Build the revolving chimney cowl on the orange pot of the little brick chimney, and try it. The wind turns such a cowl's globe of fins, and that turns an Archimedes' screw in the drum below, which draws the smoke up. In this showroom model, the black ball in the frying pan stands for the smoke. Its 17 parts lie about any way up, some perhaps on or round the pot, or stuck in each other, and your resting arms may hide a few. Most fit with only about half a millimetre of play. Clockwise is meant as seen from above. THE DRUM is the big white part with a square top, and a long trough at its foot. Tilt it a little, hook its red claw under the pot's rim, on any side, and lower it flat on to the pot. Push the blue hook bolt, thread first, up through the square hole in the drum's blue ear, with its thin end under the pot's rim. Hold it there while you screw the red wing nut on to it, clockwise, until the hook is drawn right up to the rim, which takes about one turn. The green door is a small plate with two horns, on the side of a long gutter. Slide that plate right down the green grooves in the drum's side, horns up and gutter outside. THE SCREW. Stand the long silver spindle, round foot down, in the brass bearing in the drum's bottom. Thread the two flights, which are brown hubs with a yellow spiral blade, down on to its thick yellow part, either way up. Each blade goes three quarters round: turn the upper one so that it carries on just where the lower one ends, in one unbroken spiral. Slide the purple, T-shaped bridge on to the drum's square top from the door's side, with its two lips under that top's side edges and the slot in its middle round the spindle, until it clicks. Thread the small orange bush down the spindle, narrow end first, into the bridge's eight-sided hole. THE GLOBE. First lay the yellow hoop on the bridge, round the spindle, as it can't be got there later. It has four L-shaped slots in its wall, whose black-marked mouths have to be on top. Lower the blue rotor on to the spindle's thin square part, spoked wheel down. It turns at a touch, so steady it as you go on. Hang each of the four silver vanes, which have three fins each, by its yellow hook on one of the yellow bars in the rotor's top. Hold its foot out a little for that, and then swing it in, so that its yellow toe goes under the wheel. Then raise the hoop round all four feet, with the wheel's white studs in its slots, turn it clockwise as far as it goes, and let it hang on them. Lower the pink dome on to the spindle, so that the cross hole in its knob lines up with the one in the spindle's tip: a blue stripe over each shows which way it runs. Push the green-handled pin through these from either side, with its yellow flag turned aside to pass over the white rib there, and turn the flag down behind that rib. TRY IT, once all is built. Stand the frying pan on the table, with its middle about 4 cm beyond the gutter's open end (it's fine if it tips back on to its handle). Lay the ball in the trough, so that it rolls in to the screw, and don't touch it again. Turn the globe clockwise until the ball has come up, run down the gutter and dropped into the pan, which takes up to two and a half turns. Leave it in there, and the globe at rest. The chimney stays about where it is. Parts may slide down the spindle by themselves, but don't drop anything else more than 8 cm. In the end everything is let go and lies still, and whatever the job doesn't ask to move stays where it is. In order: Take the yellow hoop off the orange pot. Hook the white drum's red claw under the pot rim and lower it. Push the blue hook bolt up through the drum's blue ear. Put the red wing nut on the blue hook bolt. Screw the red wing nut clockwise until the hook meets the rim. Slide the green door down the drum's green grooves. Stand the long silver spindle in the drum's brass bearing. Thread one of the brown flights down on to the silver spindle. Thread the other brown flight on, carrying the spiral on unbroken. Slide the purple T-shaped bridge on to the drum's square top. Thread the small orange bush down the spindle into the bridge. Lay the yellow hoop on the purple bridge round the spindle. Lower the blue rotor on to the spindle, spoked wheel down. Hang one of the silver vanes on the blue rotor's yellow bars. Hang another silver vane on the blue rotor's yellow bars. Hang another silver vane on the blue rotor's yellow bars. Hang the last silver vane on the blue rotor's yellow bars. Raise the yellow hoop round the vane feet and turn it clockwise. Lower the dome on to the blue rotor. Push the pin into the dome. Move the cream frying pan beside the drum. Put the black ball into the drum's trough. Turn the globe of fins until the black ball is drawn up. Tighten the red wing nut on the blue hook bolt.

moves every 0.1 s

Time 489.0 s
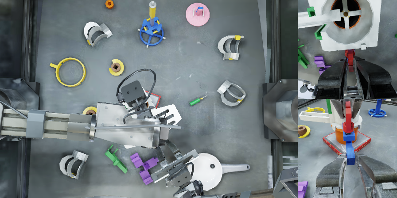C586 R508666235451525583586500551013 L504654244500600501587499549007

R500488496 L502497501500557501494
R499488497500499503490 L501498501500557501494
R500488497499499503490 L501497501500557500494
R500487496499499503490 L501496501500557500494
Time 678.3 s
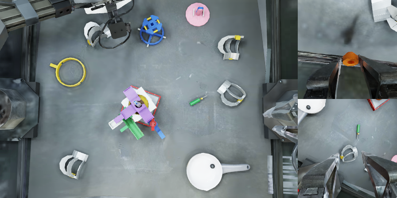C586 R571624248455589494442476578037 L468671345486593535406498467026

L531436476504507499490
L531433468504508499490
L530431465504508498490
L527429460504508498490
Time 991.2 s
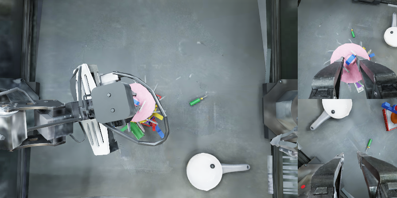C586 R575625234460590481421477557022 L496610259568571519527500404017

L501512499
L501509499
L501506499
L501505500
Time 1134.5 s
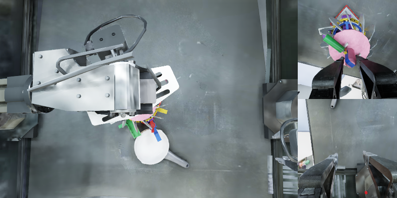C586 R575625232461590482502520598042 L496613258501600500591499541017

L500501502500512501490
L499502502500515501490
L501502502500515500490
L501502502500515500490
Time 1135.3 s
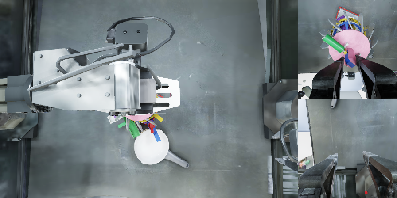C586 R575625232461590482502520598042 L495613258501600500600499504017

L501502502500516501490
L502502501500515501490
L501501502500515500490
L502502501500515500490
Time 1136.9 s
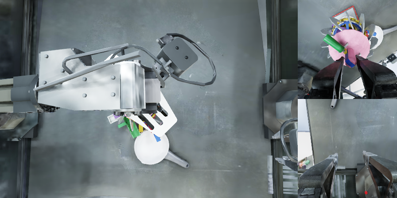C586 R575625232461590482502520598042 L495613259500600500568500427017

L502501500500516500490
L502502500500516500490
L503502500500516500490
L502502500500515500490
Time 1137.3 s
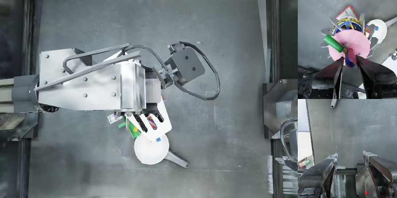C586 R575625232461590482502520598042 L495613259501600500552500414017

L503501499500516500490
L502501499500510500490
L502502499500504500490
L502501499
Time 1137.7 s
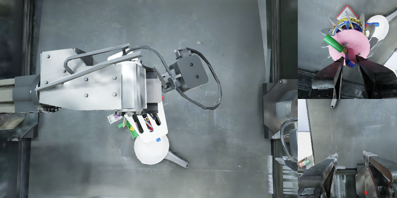C586 R575625232461590482502520598042 L495613259501600500542500409017

L502501498
L502501498
L502501498
L502501499
L502501498
L503501498
L502501499
L502501499
L502501499
L501502498
L502501499
L502501499
L502502500
L502501499
L501502499
L502501498
hold
hold
L501502499
L502502499
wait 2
L501502499500507500490
L501502500500513500490
L501502499500517500490
L501502499500518500490
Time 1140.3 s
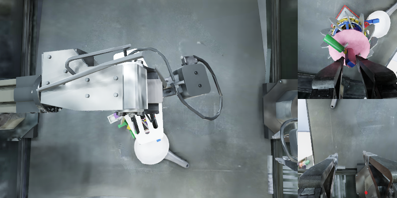C586 R575625232461590482502520598042 L495613260501600500529500404017

L501502499500518500490
L500502499500518501490
L501502499500518500490
L500502499500518500490
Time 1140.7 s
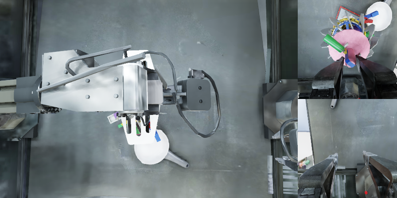C586 R575625232461590482502520598042 L496613260501600500503500400017

L501503499500518501490
L501502499500517501490
L501502499500517500490
L500502499500518500490
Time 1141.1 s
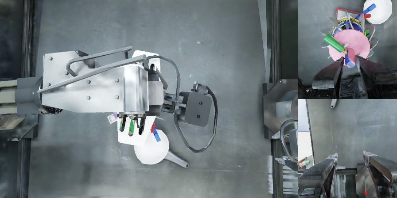C586 R575625232461590482502520598042 L496613260501600500481500402017

L500502499500518500490
L500503499500518501490
L499502499500518500490
L500503499500518501490
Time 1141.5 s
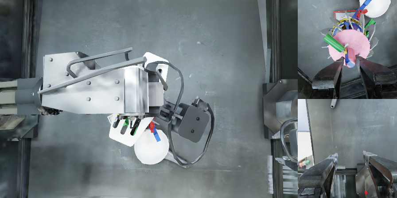C586 R575625232461590482502520598042 L496614260501600500458500409017

L499502499500518501490
L499502498500518501490
L499502498500518500490
L499502498500518500490
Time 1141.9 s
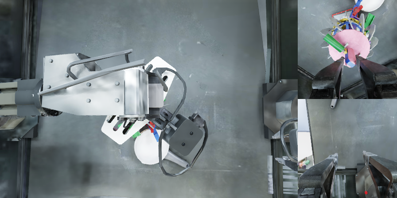C586 R575625232461590482502520598042 L496614260501600500439500421017

L499503498500518501490
L499503499500518501490
L498501498500518500490
L498501499500518500490
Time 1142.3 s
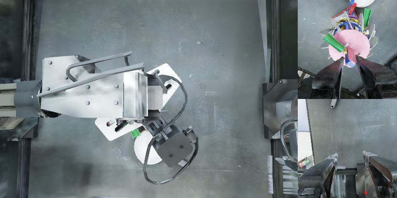C586 R575625232461590482502520598042 L496614260501600500422500438017

L498502499500518501490
L498502499500518501490
L498502499500518501490
L498502499500518500490
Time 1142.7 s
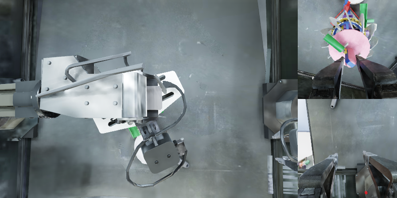C586 R575625232461590482502520598042 L496614260500600500410500457017

L498502499500517501490
L498502498500517501490
L498502498499511501490
L498502498499505501490
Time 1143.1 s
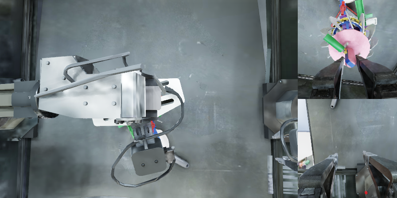C586 R575625232461590482502520598042 L496614260500600500404501473017

L498502497
L498502499
L498502498
L498502498
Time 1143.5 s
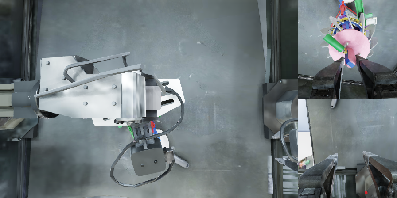C586 R575625232461590482502520598042 L496614260500600500403501474017

L498502497
L498502498
L498502498
L498501499
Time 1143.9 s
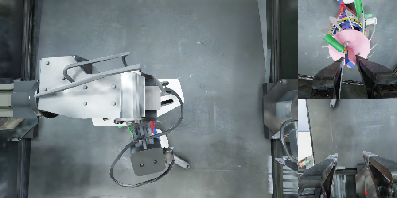C586 R575625232461590482502520598042 L496614260500600500403500474017

L499502499
L499502498
L499502498
L499502499
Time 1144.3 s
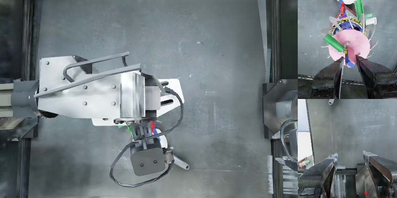C586 R575625232461590482502520598042 L496614260500600500403500474017

L499502498
L499502498
L499502499
L499502499
hold
L499502498
L499502499
L499502499
L499502499
L499502499
L499502499
L499502499500500500516
L499502499500500500516
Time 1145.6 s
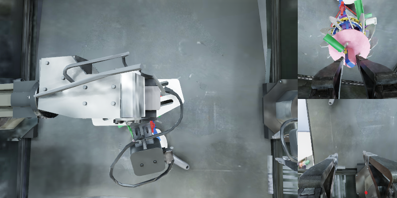C586 R575625232461590482502520598042 L496614260500600500403500474023

L499501499500500500514
L499499499
L499499498
L499499498
L499498498
L498491498
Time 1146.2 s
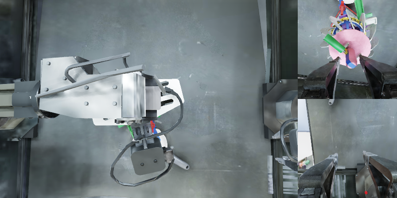C586 R575625232461590482502520598042 L496614260500600500403500474031

L498485498
L494475498499497498500
L490472498499495497500
L479474499499491495508
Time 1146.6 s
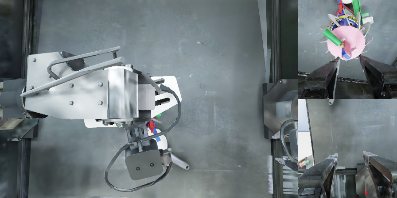C586 R575625232461590482502520598042 L493608260501600500404501471033

L471471500499488492508
L459476500499484490505
L452484499498482490500
L445495498497480489500
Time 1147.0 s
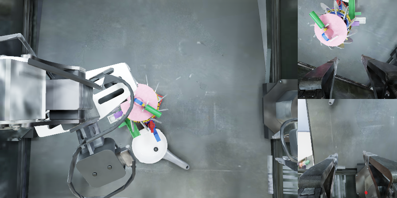C586 R575625232461590482502520598042 L479600260513599500413511453039

L441503498496479488500
L441515498495479488500
L441523498495480488500
L446533498494481490500
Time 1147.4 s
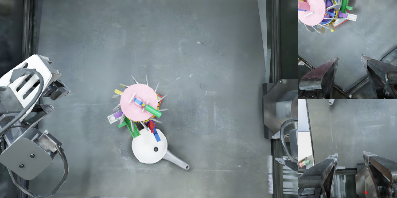C586 R575625232461590482502520598042 L457603259528596500430521432039

L450538498494482491500
L458540498494484492500
L463540498494485493500
L472539499495487495500
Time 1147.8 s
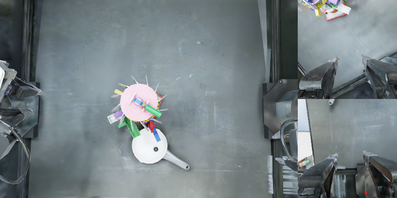C586 R575625232461590482502520598042 L441615258540592500447523419039

L477537499495489497500
L483532499496491498500
L486529499496493498500
L493520499498495500500
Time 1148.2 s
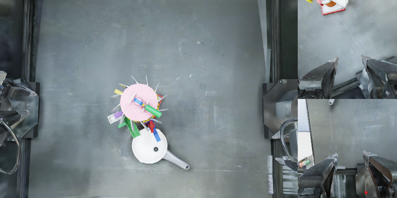C586 R575625232461590482502520598042 L434624258546589500456523413039

L499512500499497501500
L502507500499498502500
L503506499499499503500
L503506500499499503500
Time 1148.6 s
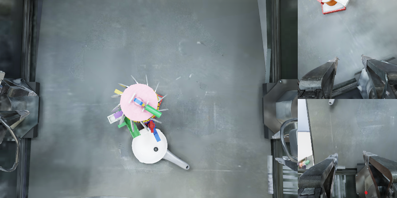C586 R575625232461590482502520598042 L434625258547589501457523412039

L503505500499499503500
L503506500499499503500
L503506500500500503500
L503506500500499503500
L503506500499499503500
L503506500499499503500
L503506500499499503500
L503506500500500503500
L503506500500500503500
L503506499499500503500
L503506499499500503500
L503506500499499503500
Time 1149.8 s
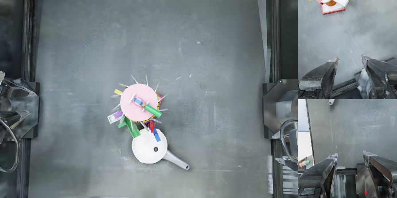C586 R575625232461590482502520598042 L434625257547588500457523413039

L503506500500499503500
L503506500500499503500
L503506500499499503500
L503505500499499503500
L503506500499499503500
L503506500500499503500
L503506500499499503500
L503506500499500503500
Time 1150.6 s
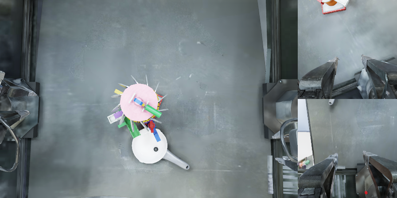C586 R575625232461590482502520598042 L434625258547588501458523412039

L503506500500500503500
L503506501500499503500
L503506500500499503500
L503506500499499503500
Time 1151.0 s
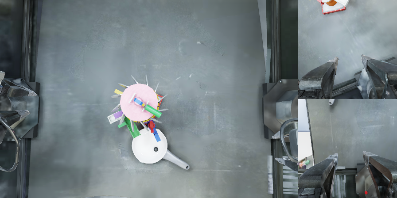C586 R575625232461590482502520598042 L434625258547588501457523413039

L503505500499499503500
L503506500499499503500
L503506500499499503500
L503506500500499503500
L510496492502507504486
L517486482504515505486
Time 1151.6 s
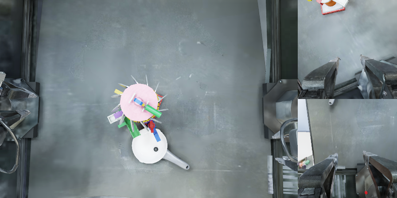C586 R575625232461590482502520598042 L435624256546589500453524415031

L524477472507522505491
L527474466508524505500
L530474461510526506500
L533474458512526507500
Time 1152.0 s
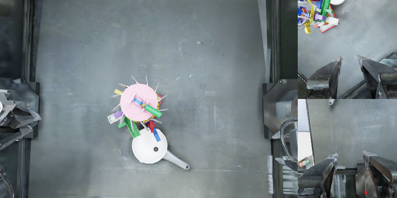C586 R575625232461590482502520598042 L441615247542591496432528432026

L539479459516524508500
L544484461518521508500
L553495471521516510500
L559504479523512511500
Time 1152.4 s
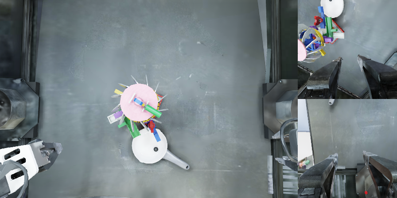C586 R575625232461590482502520598042 L458608233531595508413532462026

L565516490525508513500
L568524496526505514500
L566533500525503515500
L563538503524502515500
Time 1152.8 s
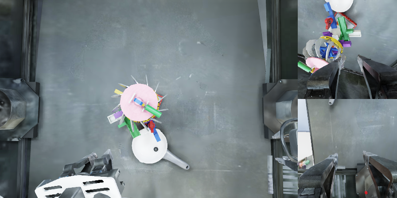C586 R575625232461590482502520598042 L480617231517592534405525479026

L556543506523502515500
L550545509522501515500
L542544511519500513500
L536543511518500512500
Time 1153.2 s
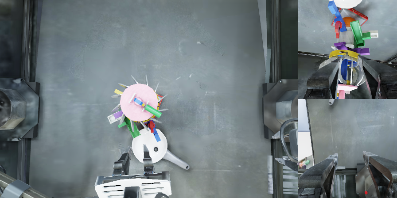C586 R575625232461590482502520598042 L497632233502583556401511487026

L527537510515499510500
L522534510512499509500
L517528510510499507500
L513525510509499506500
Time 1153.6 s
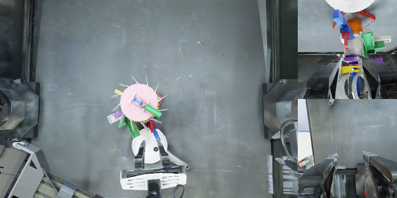C586 R575625232461590482502520598042 L503644234495575566401502489026

L508513507506499503500
L504504505503499501500
L502499504
L502498504
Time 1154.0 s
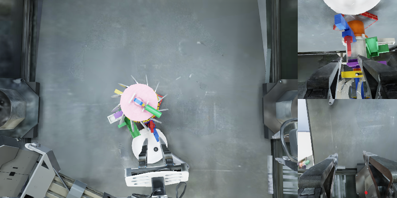C586 R575625232461590482502520598042 L505648235492572569401500489026

L502497504
L502498504
L501499504
L501499504
L501499504
L501498503
L501499504
L501499504
L501498504
L501499504
L501498504
L501499504
L501499504
L501499504
L502498504
L502498504
L501499503
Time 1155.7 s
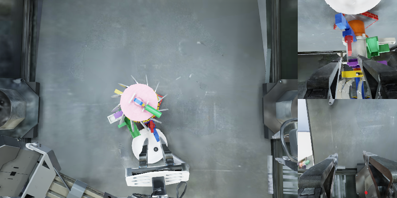C586 R575625232461590482502520598042 L505647236492571570401500489026

L501499503
L501499503
L501499503
L500499502
L500501506
L499503510
L498506513
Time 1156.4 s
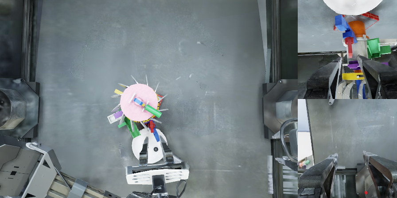C586 R575625232461590482502520598042 L505649236492571570401499490026

L498506515
L499500511500498498500
L499497509499498497500
L498496508500498497500
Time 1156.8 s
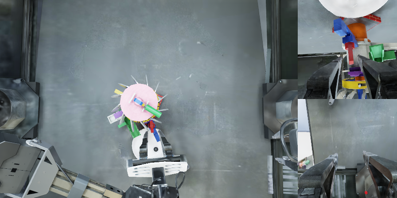C586 R575625232461590482502520598042 L505653240491571570401498489026

L498497509
L498497509
L499497510
L499496510
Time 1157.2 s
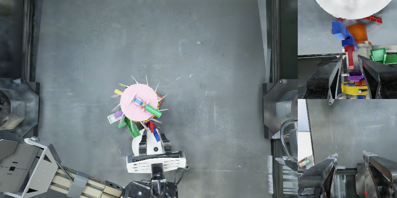C586 R575625232461590482502520598042 L504656242491570570401498489026

L499496509
L500493506
L500491505
L500491503500500497475
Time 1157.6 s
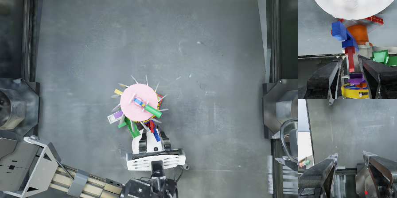C586 R575625232461590482502520598042 L504656243491571570401498489026

L500491504500499498475
L499491504500499498488
L499491502500499498495
L500490503500499498495
L500490502500499497495
L500490502
L500491503
L500491503
L500490502
L500490503
L500490503
L500490503
L500490503
L501490503
L500490502
L500491503
L500491503
L500490503
L500490503
L500490503
L500491503
L500490502
L500491503
L500491503
L500491503
L500491502
L500491503
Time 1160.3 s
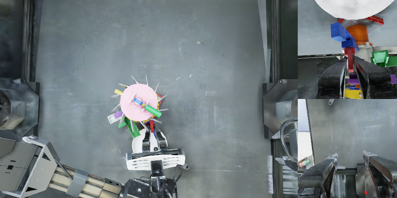C586 R575625232461590482502520598042 L504656243491571570401499489006

L500491503
L500492503
L500491502
L502493502500498498495
L503495503
L504495504500497499495
L505496505501497499495
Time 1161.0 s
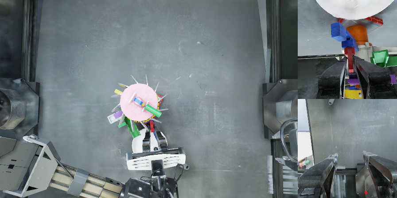C586 R575625232461590482502520598042 L504656243490571569401499488006

L505496505
L505496504
L505496505501498499495
L506496505
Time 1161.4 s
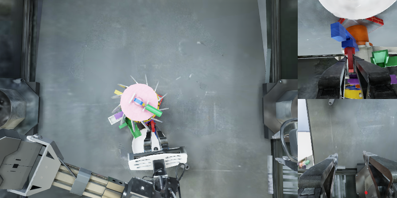C586 R575625232461590482502520598042 L505656243489571569401498486006

L505497504
L504496505
L504496505
L504496505
L504496505
L504497505
L504496505
L504496505
L504497504
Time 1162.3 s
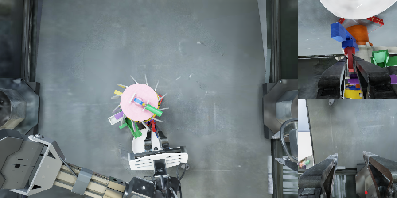C586 R575625232461590482502520598042 L505656243488571569401498485006

L503498504
L502499504
L502501505
L502501504
L501499503
L501498502501502499495
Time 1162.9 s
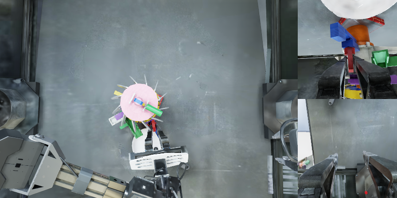C586 R575625232461590482502520598042 L506656244489571569401499486006

L500498502501503499495
L499498501500503499495
L498498500500503500495
L498498499500503500495
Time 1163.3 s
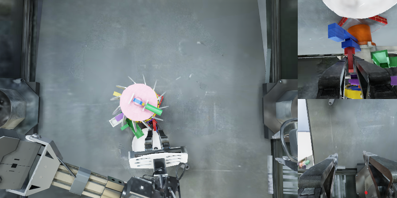C586 R575625232461590482502520598042 L506657244492571570401500489006

L498498499500503500495
L498498500500503500495
L498498499500504500495
L498499500500504501495
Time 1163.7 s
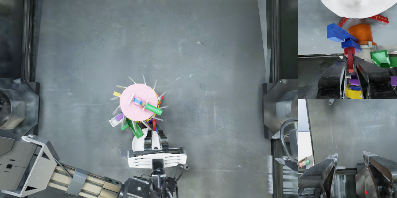C586 R575625232461590482502520598042 L506657244495571571400500492006

L498498499499504500495
L498498499500503501495
L498498499500503500495
L498499500500504500495
